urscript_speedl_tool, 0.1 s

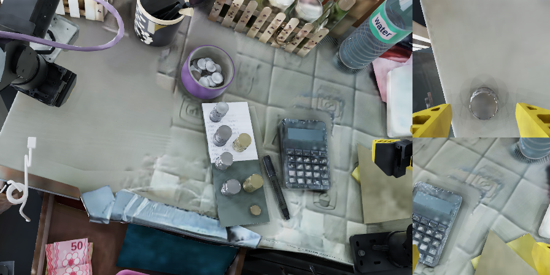R 517 576 238, -25 78 58, 92 0 39, 93. L -94 677 319, 14 94 31, 92 0 -39, 53. Camera 722, 26 91 32, 96 -27 0

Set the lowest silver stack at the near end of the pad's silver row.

speedl(in_tool([0.000, 0.000, 0.000, 0.00, 0.00, 0.00]), a=5) # right
rq_move(0) # right
speedl(in_tool([-0.012, 0.000, 0.045, 0.00, 0.00, 0.00]), a=5) # left
rq_move(107) # left
